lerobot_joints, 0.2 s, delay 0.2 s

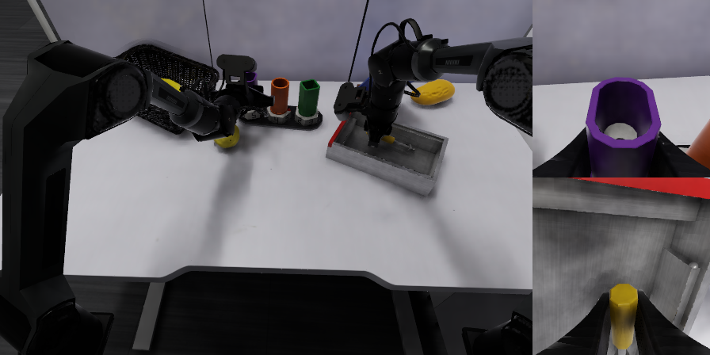R joints 22 124 -88 -19 49 -42, 446 -204 45, 25 -15 -96, 91 -31 29, 16. L joints -28 128 -70 -30 -35 20, 553 90 78, 91 -15 -38, -15 -99 2, 34. Camera -93 16 536, 63 4 -77, 5 -100 -1
{"right_j1.pos": 21.7, "right_j2.pos": 124.1, "right_j3.pos": -87.7, "right_j4.pos": -18.6, "right_j5.pos": 49.4, "right_j6.pos": -42.3, "right_grip.pos": 16, "left_j1.pos": -27.7, "left_j2.pos": 127.6, "left_j3.pos": -70.3, "left_j4.pos": -29.8, "left_j5.pos": -34.9, "left_j6.pos": 20.3, "left_grip.pos": 34}

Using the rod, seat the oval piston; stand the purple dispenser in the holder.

{"right_j1.pos": 21.7, "right_j2.pos": 124.1, "right_j3.pos": -87.7, "right_j4.pos": -18.6, "right_j5.pos": 49.4, "right_j6.pos": -42.3, "right_grip.pos": 0, "left_j1.pos": -29.2, "left_j2.pos": 129.9, "left_j3.pos": -67.6, "left_j4.pos": -28.9, "left_j5.pos": -42.7, "left_j6.pos": 18.9, "left_grip.pos": 0}
